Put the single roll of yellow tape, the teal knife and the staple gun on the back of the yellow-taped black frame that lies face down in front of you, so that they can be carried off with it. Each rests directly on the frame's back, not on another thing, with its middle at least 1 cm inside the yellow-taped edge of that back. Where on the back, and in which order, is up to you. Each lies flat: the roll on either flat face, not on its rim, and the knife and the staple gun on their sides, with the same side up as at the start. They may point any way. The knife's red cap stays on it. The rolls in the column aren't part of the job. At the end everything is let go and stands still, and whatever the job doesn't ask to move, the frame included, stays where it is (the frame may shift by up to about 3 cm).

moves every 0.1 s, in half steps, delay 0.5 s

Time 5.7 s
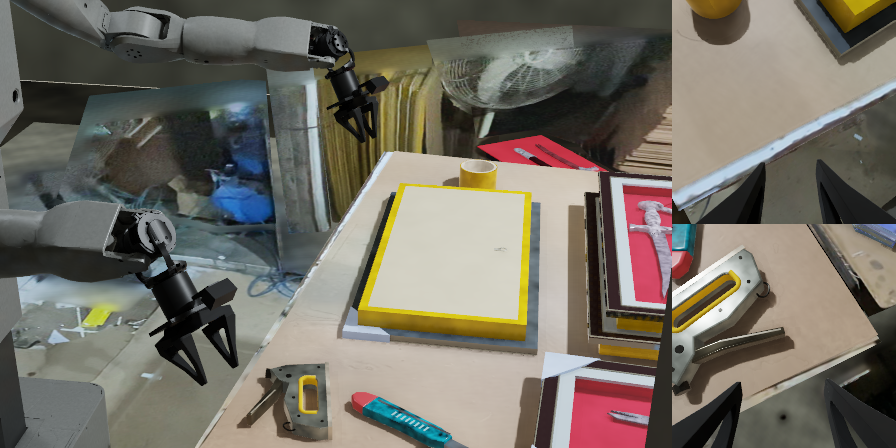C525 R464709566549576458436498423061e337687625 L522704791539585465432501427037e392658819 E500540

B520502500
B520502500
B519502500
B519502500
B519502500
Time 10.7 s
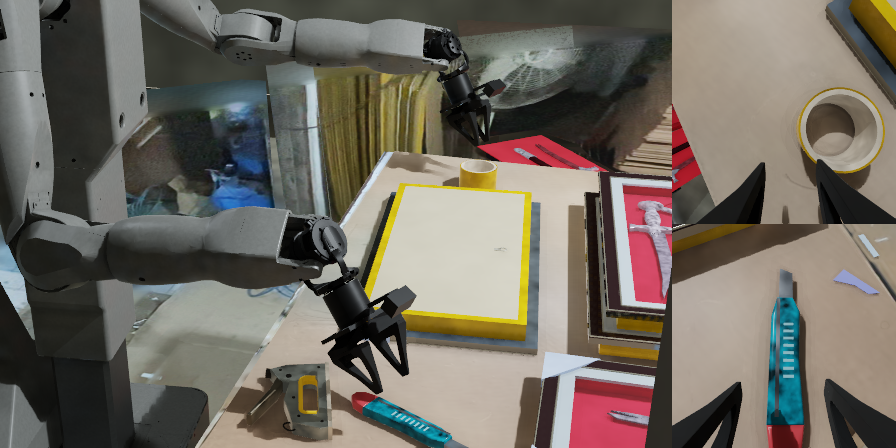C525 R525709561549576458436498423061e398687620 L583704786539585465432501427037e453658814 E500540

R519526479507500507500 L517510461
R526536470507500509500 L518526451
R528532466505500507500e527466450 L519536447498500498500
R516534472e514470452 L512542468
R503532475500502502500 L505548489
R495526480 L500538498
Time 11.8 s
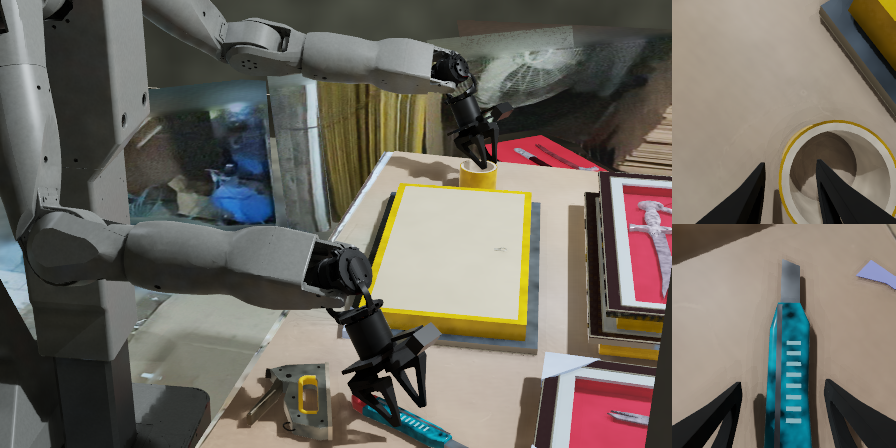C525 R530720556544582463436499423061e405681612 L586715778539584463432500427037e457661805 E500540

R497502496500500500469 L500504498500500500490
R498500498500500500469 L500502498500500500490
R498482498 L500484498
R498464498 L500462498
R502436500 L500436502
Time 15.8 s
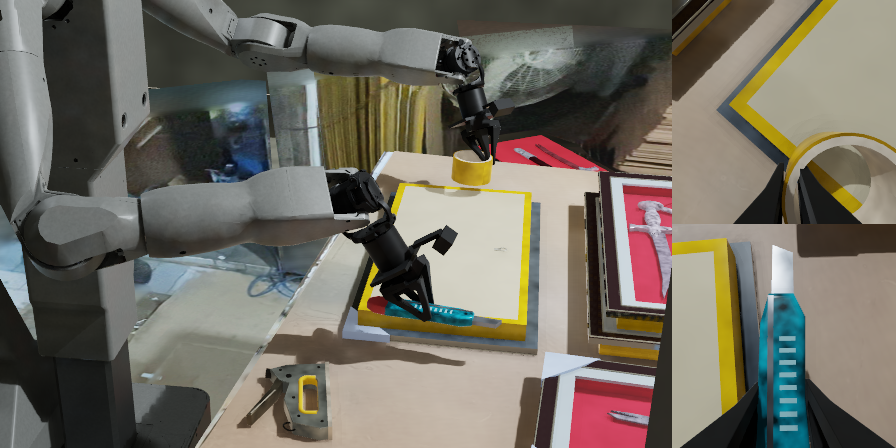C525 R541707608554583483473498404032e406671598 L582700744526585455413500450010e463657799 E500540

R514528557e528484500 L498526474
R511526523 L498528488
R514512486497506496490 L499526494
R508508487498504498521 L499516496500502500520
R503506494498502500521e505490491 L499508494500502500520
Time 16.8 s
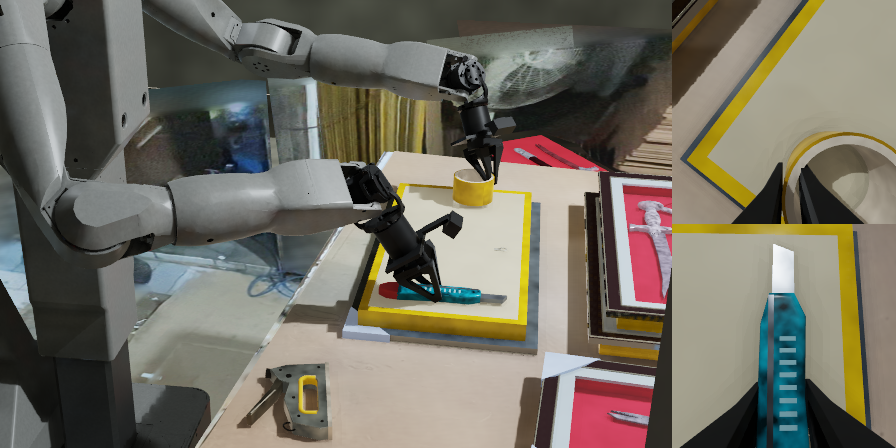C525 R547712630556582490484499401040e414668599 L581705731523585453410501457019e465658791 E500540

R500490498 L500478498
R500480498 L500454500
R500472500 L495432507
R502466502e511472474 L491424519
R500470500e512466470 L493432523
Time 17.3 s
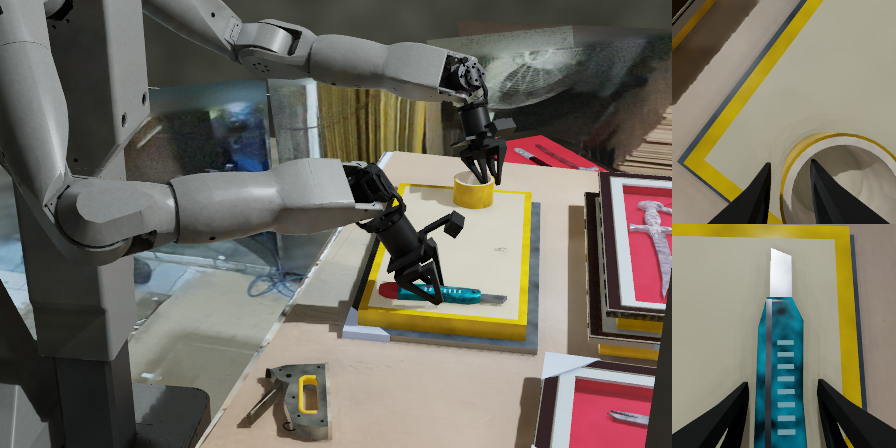C525 R547712630556582489484498401051e415666598 L581705730523585452410501457028e465658791 E500540

R507462491 L490446528
R511462488 L483458524
R504476497 L483464523e487504526
R501484504e509470477 L487472522e489504520
R499490504e511466474 L490490514
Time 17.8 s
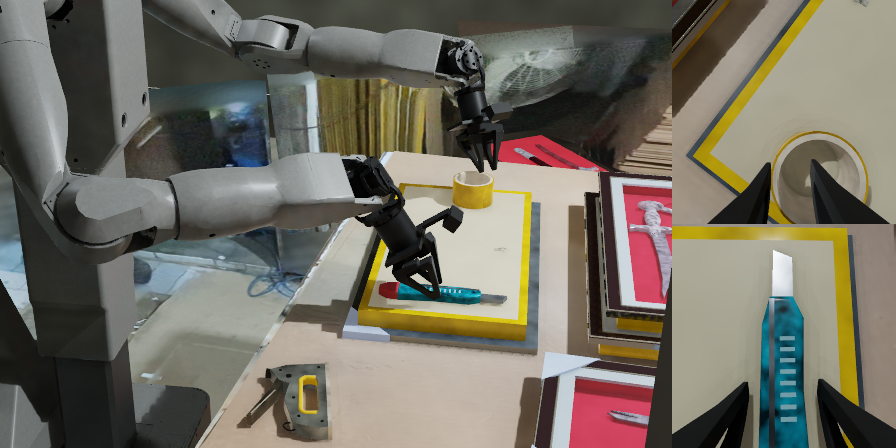C525 R546710631555583490484499401051e416664596 L578695730522585453410500457028e465657794 E500540

R507478491 L487498508
R512470486 L489494510
R503482495 L489490512
R500488502e508474483 L492488513
R500490502e509468479 L490490514
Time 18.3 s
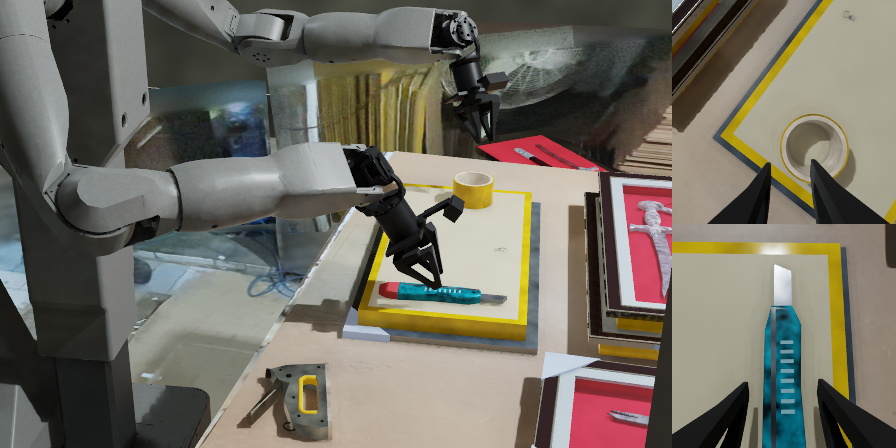C525 R546706631555583490484499401051e417660592 L577684734525585453410502456028e464655800 E500540

R505480493 L489490510
R511474490 L491494509
R504486497 L495498507
R500496502e503488494 L497500505
Re503490494 L499500504
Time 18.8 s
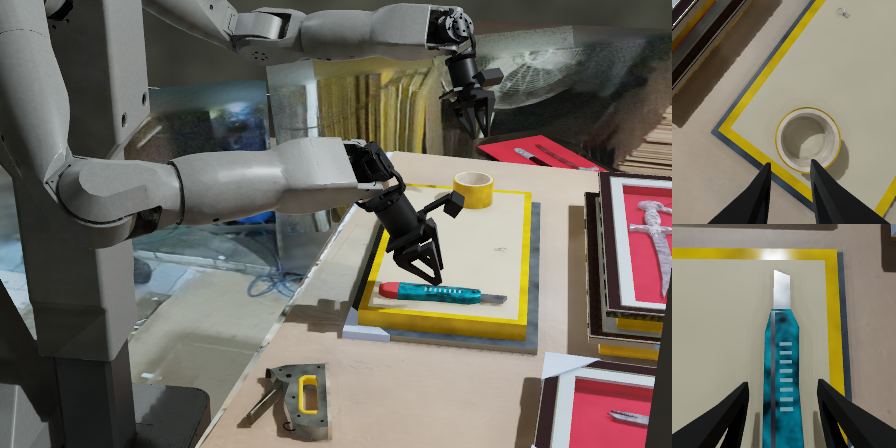C525 R546704631555583490484499401051e418656589 L574682736524585453410502457028e463655803 E500540

R500496498 L499500504
R504492497
hold
hold
hold
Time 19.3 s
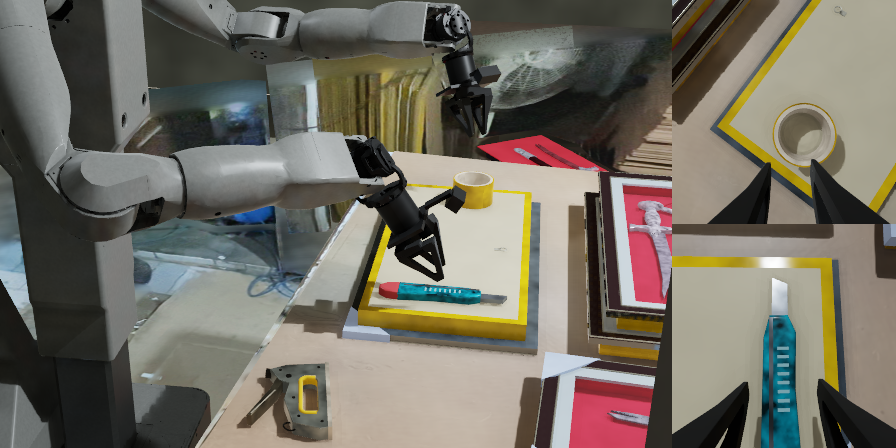C525 R547702630556582489483498401051e420652587 L573681736524585453410502457028e463655804 E500540

hold
hold
hold
hold
R483504482499486504540
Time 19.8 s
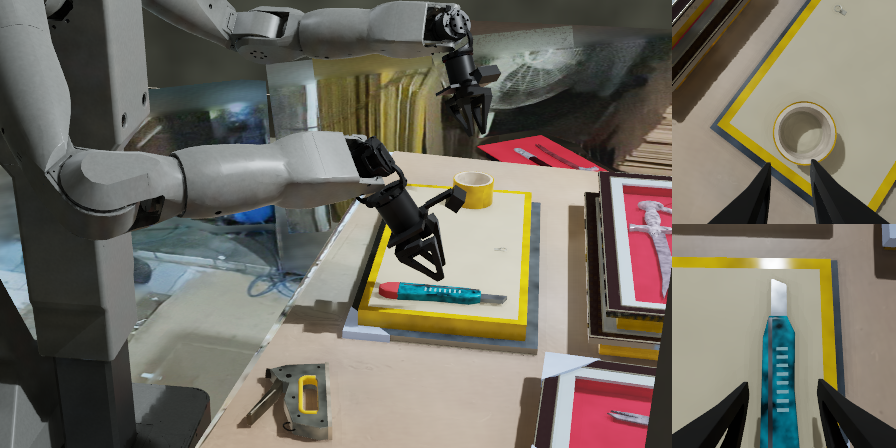C525 R547701630556582489483499401051e420652587 L573681737524585453410501457028e462655805 E500540

R467506462495474507540
R456506431489470508526
R456504417487474508507e461436437
R455504423489472508500e464430440
R458494431491472507500
R462490426491472505500
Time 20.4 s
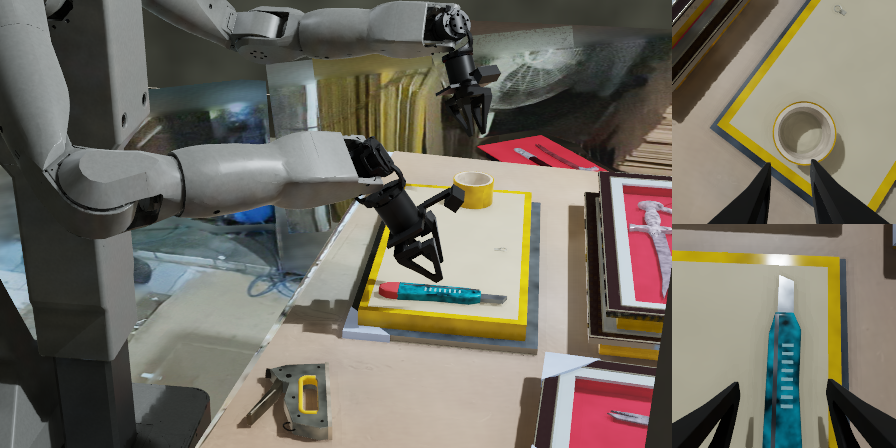C525 R545701630555583494490500400074e418650585 L573681737524585453410501457028e462655805 E500540

R460496431491472507500
R456502429489472508500
R456504431489472508500e471440466
R457504433491472507500e474440469
R462494430491468505500
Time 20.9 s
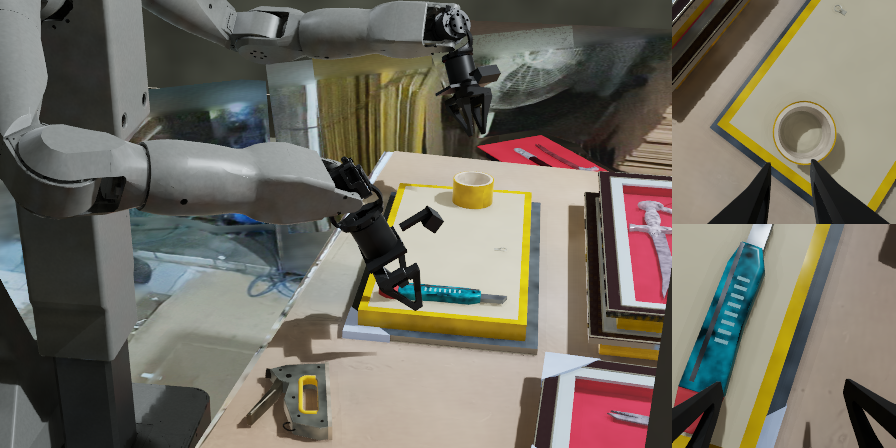C525 R534704616550587502518492402089e409637572 L573681737524585453410501457028e462655805 E500540

R469484423488470504500
R469486423490474503500
R465496434493472505500
R459504435491472507500
R457506435491472507500
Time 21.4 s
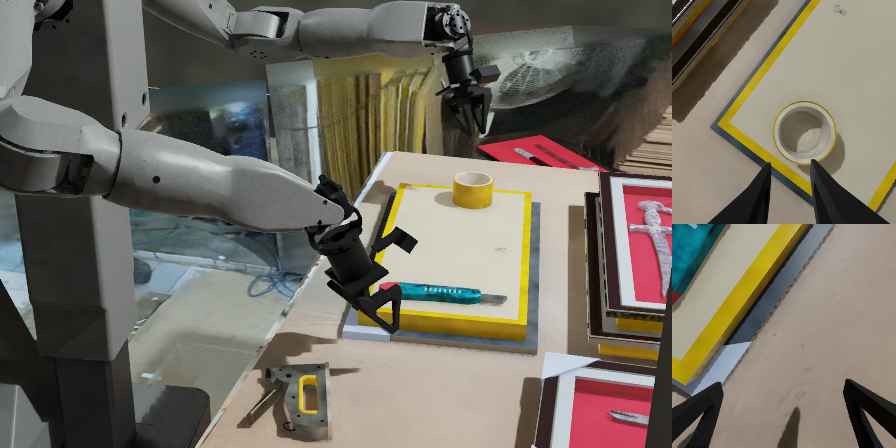C525 R520709603539591509546489412089e402625564 L573681737524585453410501457028e462655805 E500540

R459502435491472507500
R465500438491472505500
R470500443493472505500
R474502455493470507500
R477502461491470507500e490506499
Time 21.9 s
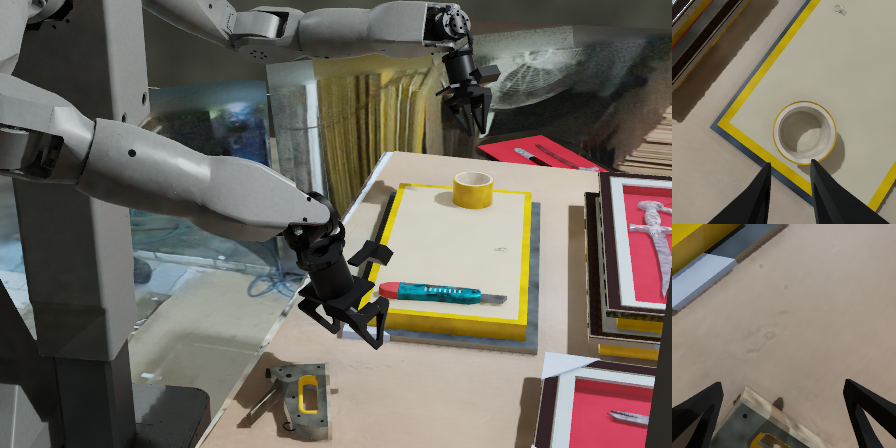C525 R511708587531594512568487428089e395617560 L573681737524585453410501457028e462655805 E500540

R484500468491470507500e494510501
R478508475493468509500
R471520480491470511500
R481512482493470509500
R492502485493470509500
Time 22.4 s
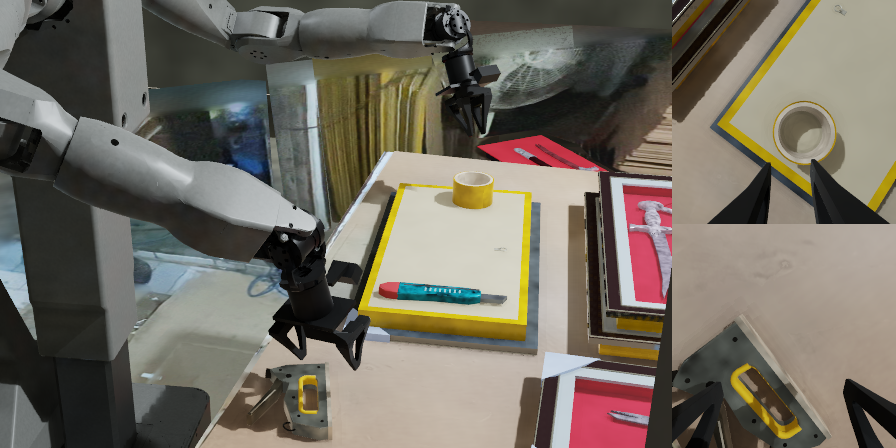C525 R502709574521597513585488449089e391614558 L573681737524585453410501457028e462655805 E500540

R498498486493470507500
R499498492493468507500
R497500492493468507500
R494502489491470507500e509514505
R494500489491470507500e507516505
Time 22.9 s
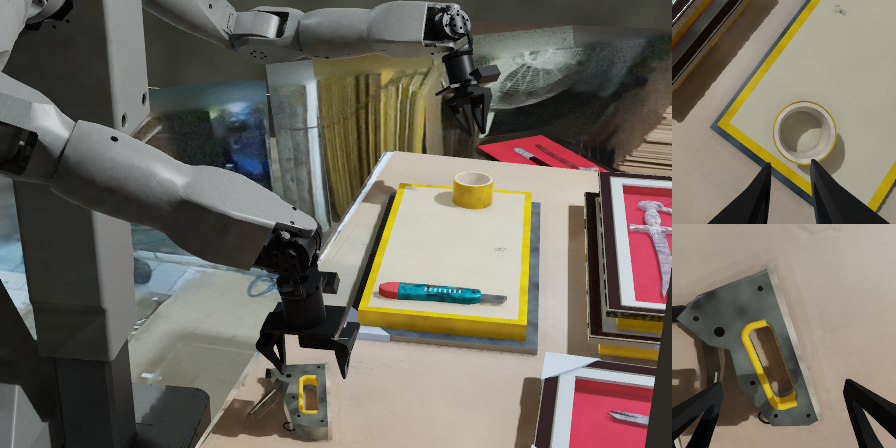C525 R496710568510599511597493475089e391614558 L573681737524585453410501457028e462655805 E500540

R494508497497482506500
R486518502499494506500
R496510501
hold
hold
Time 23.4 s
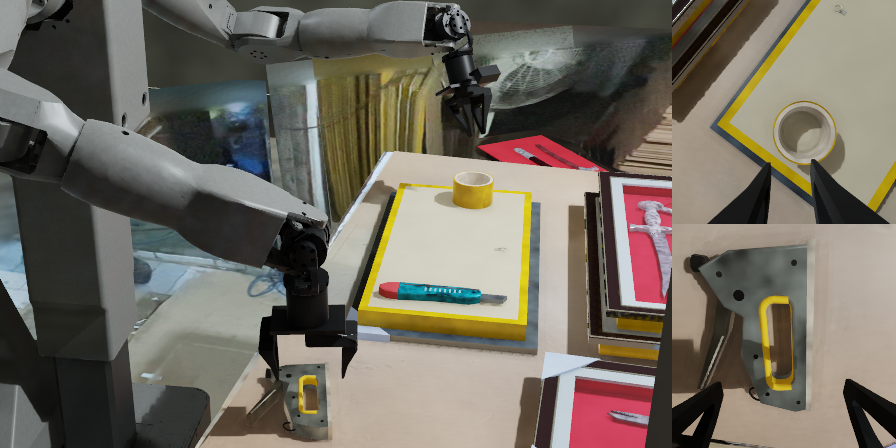C525 R496708565503600505600497502089e394615559 L573681737524585453410501457028e462655805 E500540

hold
R495526505502502500500
R489548508506506499500
R485564506504506501500
R486566502
R496548503
R503534504
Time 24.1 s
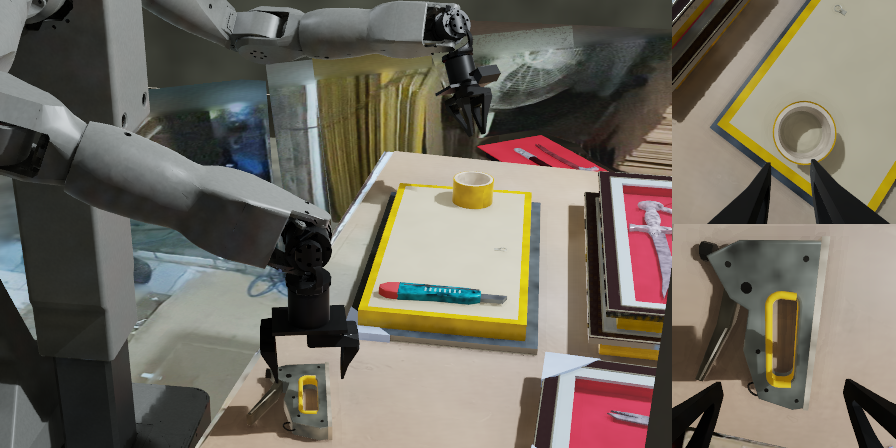C525 R495710564500600504600499508089e394616559 L573681737524585453410501457028e462655805 E500540

R502518500500500500460
R500508500500500500460
R500500500500500500460
R500500500500500500460
R500500498500500500460
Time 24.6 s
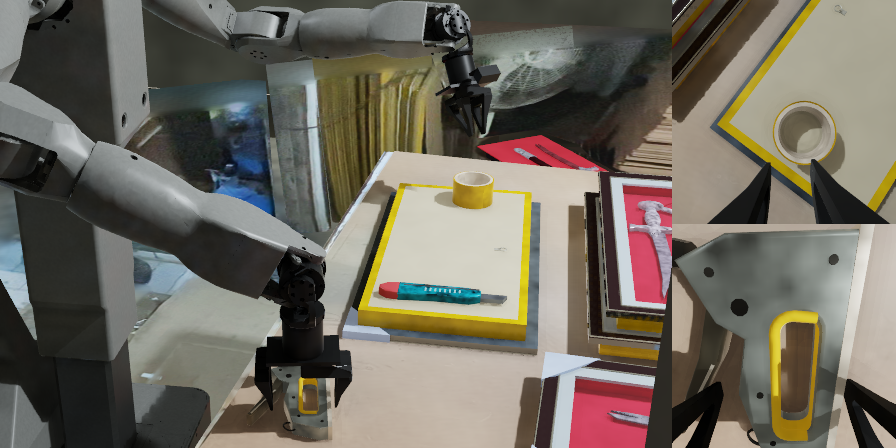C525 R493722565500600506600500505089e396620561 L573681737524585453410501457028e462655805 E500540

R500500498500500500460
R500486498
R500470498
R500444500
R502422498
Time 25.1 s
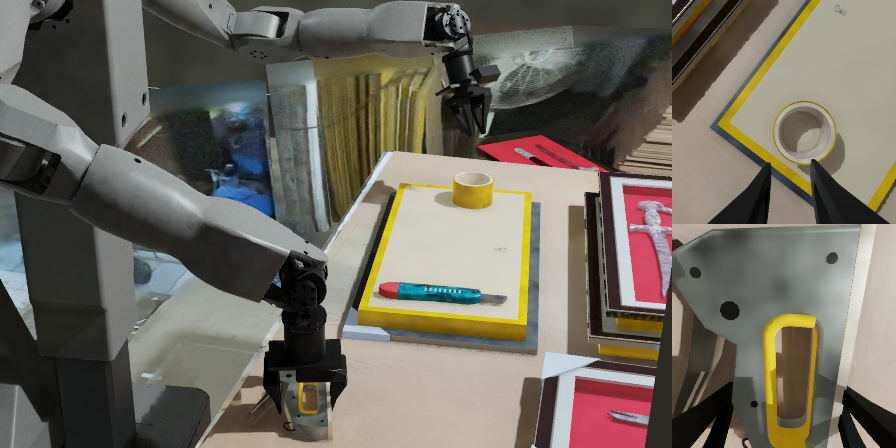C525 R494723565500600506600500504071e396621561 L573681737524585453410501457028e462655805 E500540

R515406494
R521402493501502492490
R516418496
R510432497e485490494
R510458497e492498497
R506482499
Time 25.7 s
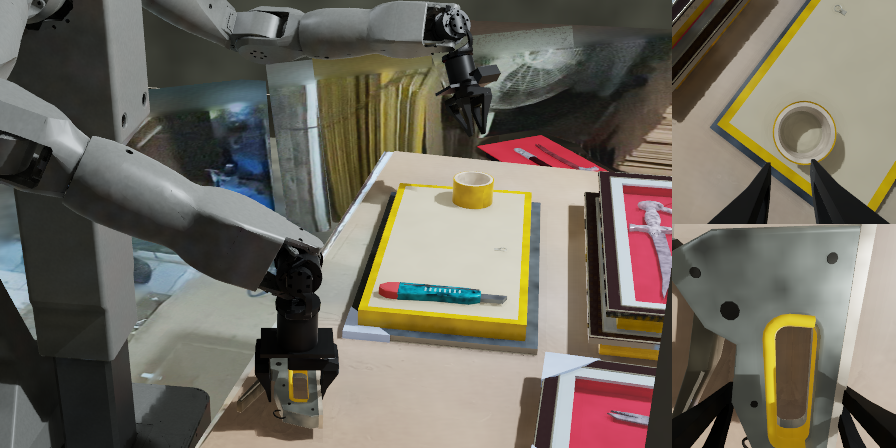C525 R490717566497600506600503506071e394618560 L573681737524585453410501457028e462655805 E500540

R502496502
R502494500
R510484501
R512482500
R510486499
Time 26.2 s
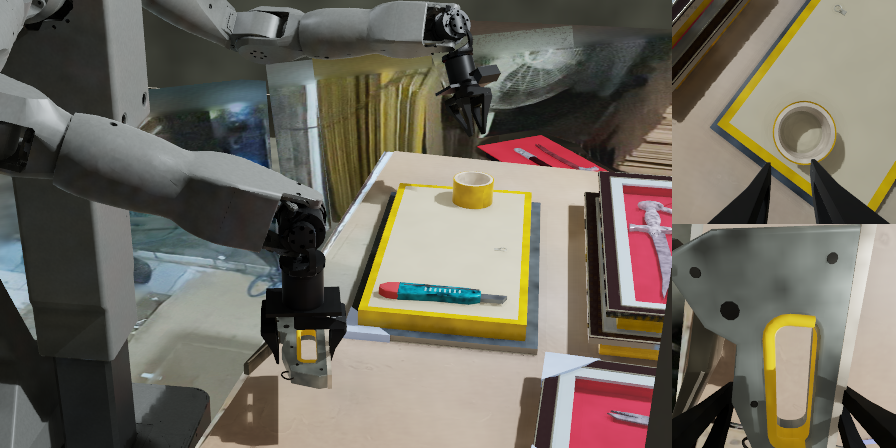C525 R493703566500600506600500505071e390615558 L573681737524585453410501457028e462655805 E500540

R506492499
hold
hold
hold
R511500521
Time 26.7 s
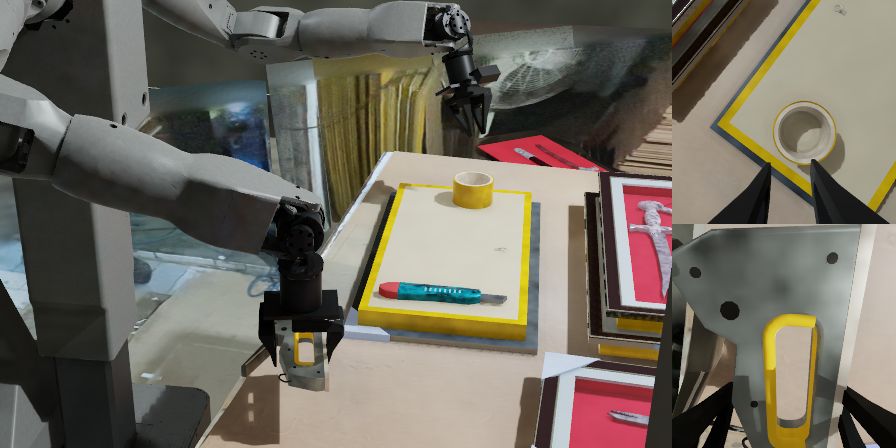C525 R493703566500600506600500506071e390615558 L573681737524585453410501457028e462655805 E500540

R524500543500502500490
R535500564500502500490
R543500579
R543498579502498500490
R540498571500500500490
R540498569
R540498569500500500490
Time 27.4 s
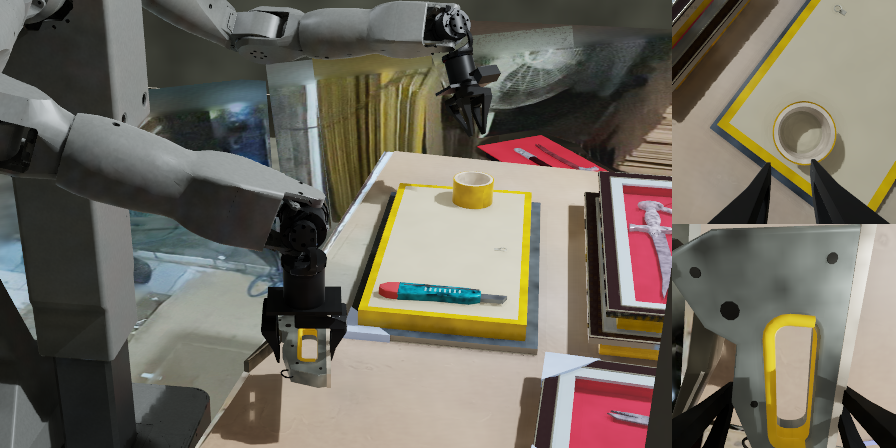C525 R495703570499600506600500502071e393616559 L573681737524585453410501457028e462655805 E500540

R540498569
R542498569500502498490
R542498571e542526525
R540498569e542528527
R536504572502500500490
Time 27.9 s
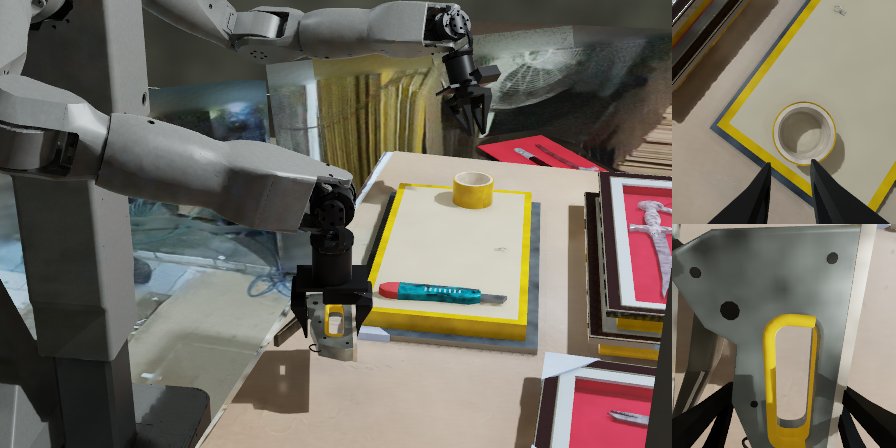C525 R503703585499600506600501501071e402619562 L573681737524585453410501457028e462655805 E500540

R530512573
R534508570500502502490
R536502570
R538500572
R540498571500500500490
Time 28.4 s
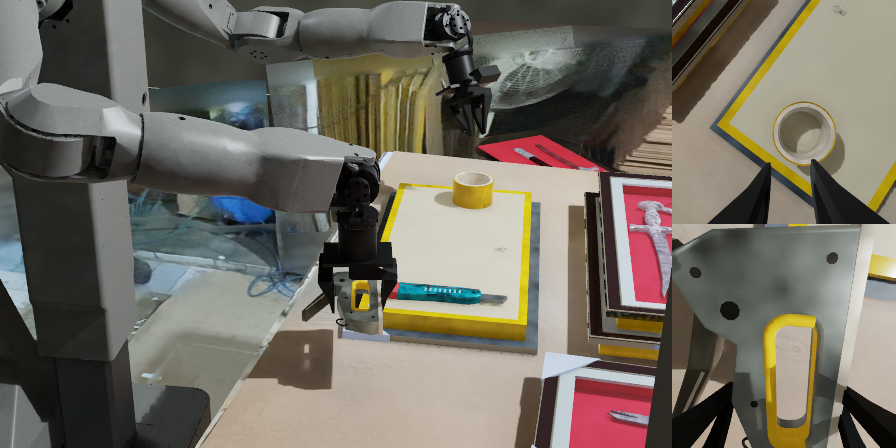C525 R513701600501600506600499499071e411623567 L573681737524585453410501457028e462655805 E500540

R540500571
R540498571500500498490
R538498574500500498490
R538498574500502500490
R538500572
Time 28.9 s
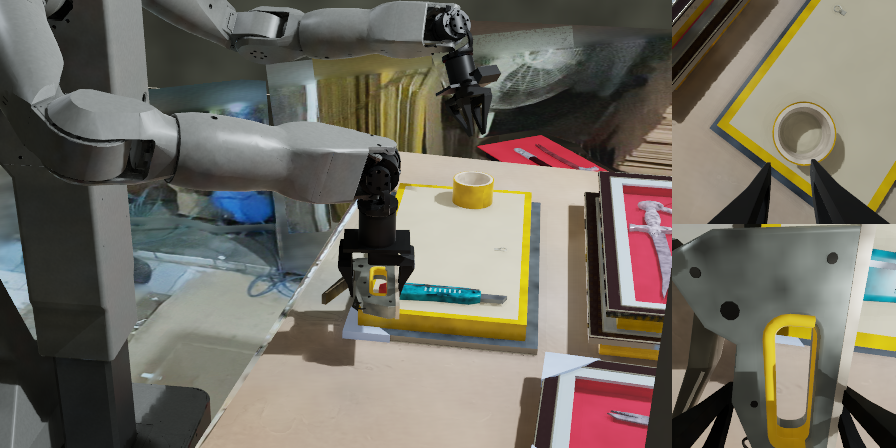C525 R521703615500600506600501497071e422627574 L573681737524585453410501457028e462655805 E500540

R538500572
R538498572500500498490e543520551
R536498574e543520553
R537500576500500500490
R533504576500500502490
